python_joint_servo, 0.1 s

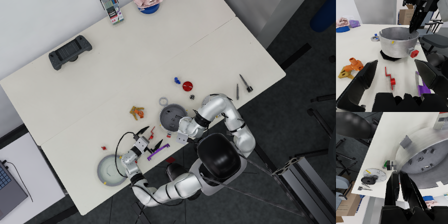R joints -121 -23 99 -25 45 68 47, 219 -26 92, 16 -20 -97, 80 60 0, 4. L joints -21 57 -24 19 -44 -17 -70, 257 130 70, 18 -95 -26, -98 -19 1, 81. Camera 76 163 1440, 17 -10 -98, -56 -83 -1
right.servo_j([-2.117, -0.409, 1.730, -0.436, 0.791, 1.185, 0.827])
right.gripper.move(0.004)
left.servo_j([-0.373, 0.988, -0.419, 0.333, -0.774, -0.303, -1.227])
left.gripper.move(0.081)

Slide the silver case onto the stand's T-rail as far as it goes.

right.servo_j([-2.112, -0.410, 1.732, -0.436, 0.793, 1.189, 0.824])
right.gripper.move(0.000)
left.gripper.move(0.082)
